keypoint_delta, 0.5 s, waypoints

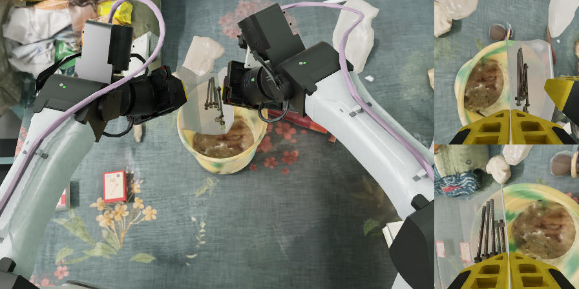R -7 680 372, -47 83 31, 87 48 5, 0. L -98 652 355, 51 76 40, 82 -57 3, 0. Camera 875, -5 93 38, 100 5 0

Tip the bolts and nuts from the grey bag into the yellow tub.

R523524491493471542485466547 L524534496479483546486477548
